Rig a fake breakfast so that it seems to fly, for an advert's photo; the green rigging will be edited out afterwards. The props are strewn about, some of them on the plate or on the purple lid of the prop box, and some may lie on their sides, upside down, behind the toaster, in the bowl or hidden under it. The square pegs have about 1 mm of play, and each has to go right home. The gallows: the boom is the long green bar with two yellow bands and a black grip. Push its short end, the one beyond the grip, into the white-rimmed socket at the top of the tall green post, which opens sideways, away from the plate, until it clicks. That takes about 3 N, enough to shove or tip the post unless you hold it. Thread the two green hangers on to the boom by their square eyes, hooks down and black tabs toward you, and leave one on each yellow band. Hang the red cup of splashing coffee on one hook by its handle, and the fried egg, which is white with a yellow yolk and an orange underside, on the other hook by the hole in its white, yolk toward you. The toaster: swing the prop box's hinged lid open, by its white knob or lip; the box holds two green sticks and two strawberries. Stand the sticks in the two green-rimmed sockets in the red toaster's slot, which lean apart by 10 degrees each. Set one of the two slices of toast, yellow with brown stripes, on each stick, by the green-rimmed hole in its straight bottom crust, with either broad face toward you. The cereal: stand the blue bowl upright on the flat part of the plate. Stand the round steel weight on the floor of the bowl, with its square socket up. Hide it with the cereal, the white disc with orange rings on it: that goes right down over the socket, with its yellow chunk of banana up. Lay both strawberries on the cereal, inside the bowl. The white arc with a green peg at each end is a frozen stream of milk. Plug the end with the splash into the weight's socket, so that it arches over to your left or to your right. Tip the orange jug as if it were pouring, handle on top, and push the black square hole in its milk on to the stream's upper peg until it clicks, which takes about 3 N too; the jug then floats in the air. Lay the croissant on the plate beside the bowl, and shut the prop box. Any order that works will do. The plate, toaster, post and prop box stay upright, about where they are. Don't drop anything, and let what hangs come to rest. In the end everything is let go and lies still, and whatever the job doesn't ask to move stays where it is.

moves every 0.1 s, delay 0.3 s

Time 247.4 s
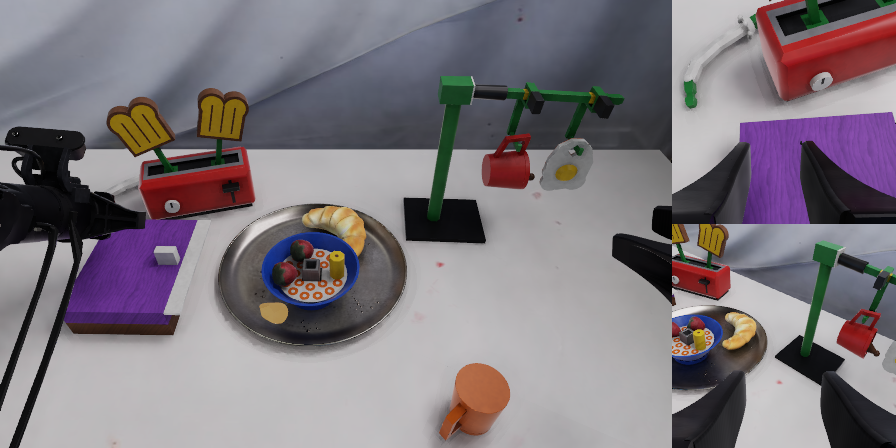C543 R559564316452533582584490553041 L420598365497568573600509496027

L468536532486494487500
L478540524489496488500
L490529513493499492500
L498515506497500495500
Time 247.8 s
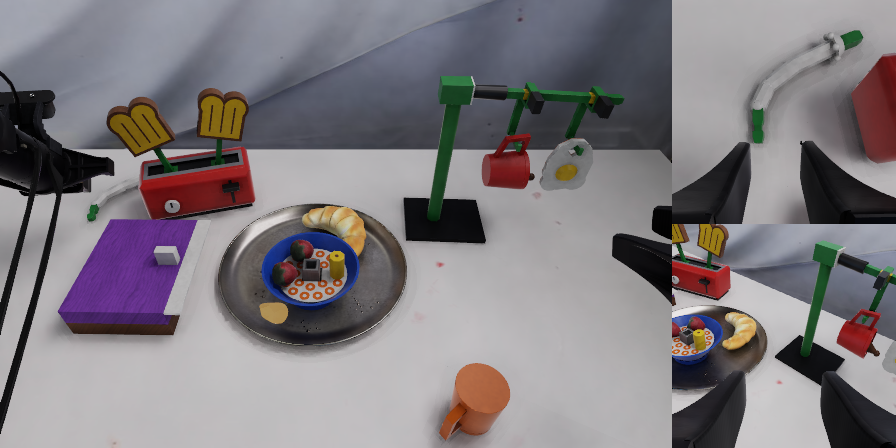C543 R559564316452533582584490553041 L400604384493581558599499513027

L502505503
L503501503
L503501503
L502501502
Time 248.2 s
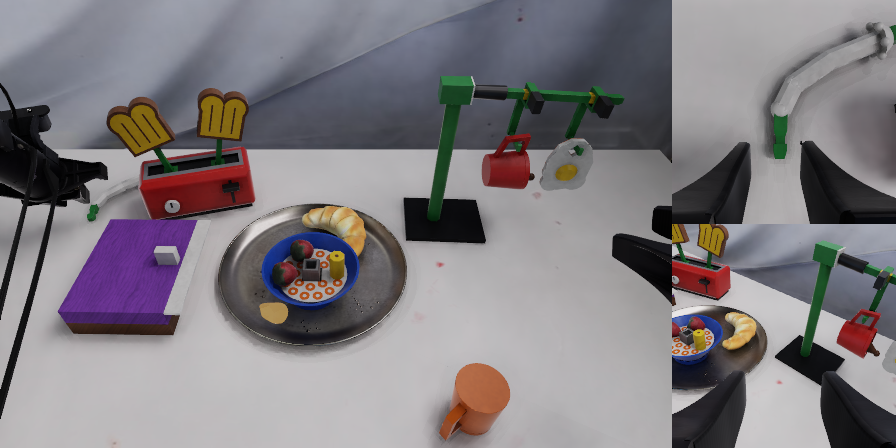C543 R559564316452533582584490553041 L397611386498585553599493515027

L502502502
L502502501
hold
hold
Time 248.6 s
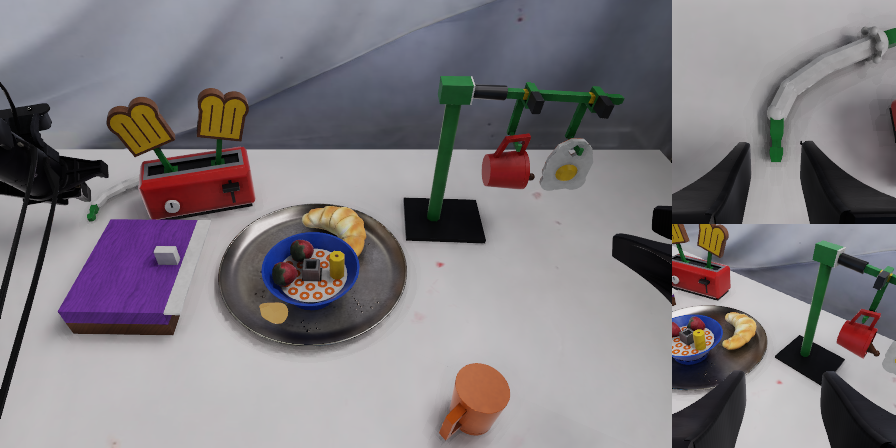C543 R559564316452533582584490553041 L398611387498585553599493515027

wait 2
L501509504
L501516507
L502519508
L502515508
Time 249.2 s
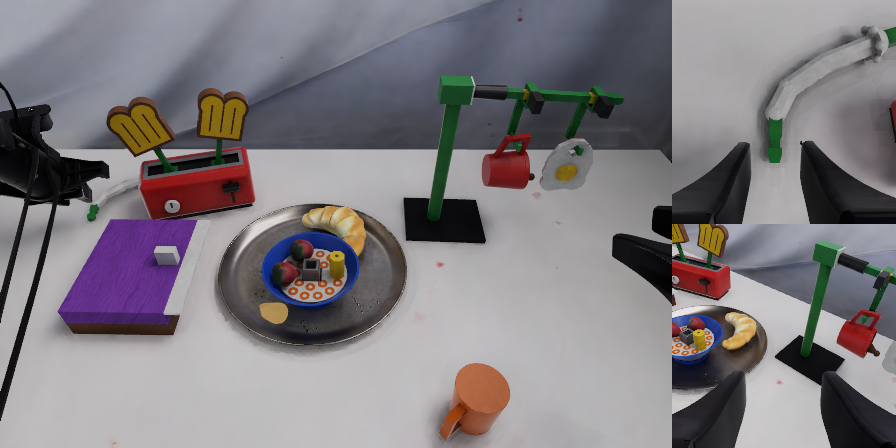C543 R559564316452533582584490553041 L398612387499585553599492515027

L502510508
L501507508
L501506508
L500505508
